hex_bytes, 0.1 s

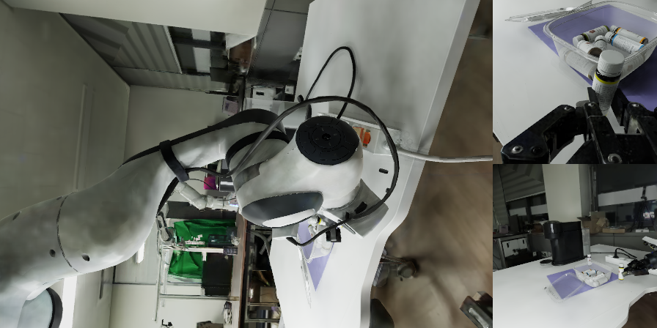R -537 259 246, -91 40 12, 15 4 99, 22. Camera 310, -81 10 57, 13 99 0

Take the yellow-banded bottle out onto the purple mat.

800800800800800800FF2
